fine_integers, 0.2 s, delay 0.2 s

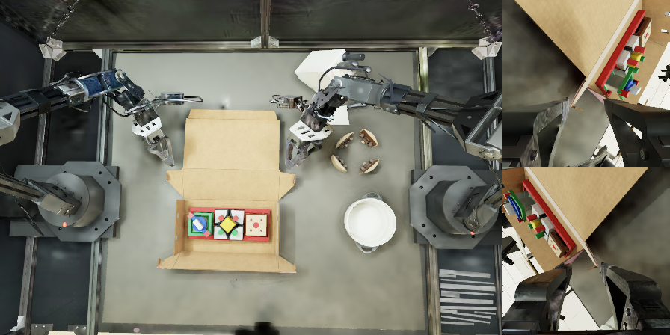R 96 -74 69, -65 41 -64, 34 -59 -73, 35. L 103 237 66, -68 -42 -59, -36 -51 78, 35. Camera 4 4 860, 10 3 -99, 2 -100 -3
9641,-7355,6868,-22274,-7900,6903,3455,10272,23741,6637,21283,-8665,-6816,3547

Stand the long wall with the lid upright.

9464,-7675,5740,-22203,-7936,6927,3600,9900,23943,5701,21196,-8628,-6832,3600
